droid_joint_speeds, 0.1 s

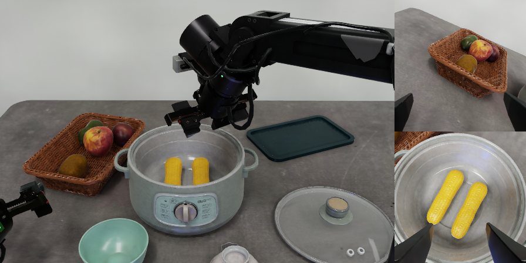R joints 48 91 89 -54 10 17, 302 -27 216, 48 24 -84, 46 -89 0, 52. L joints 5 1 0 -11 7 -22, 239 305 117, 97 -1 -23, 8 -93 37, 88. Camera -331 -7 581, 86 -2 -50, -2 -100 0

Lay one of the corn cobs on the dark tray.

[0.01, 0.03, 0.01, -0.01, 0.05, 0.08, 0.40, 0.00, 0.00, 0.00, 0.00, 0.00, 0.00, 0.00]
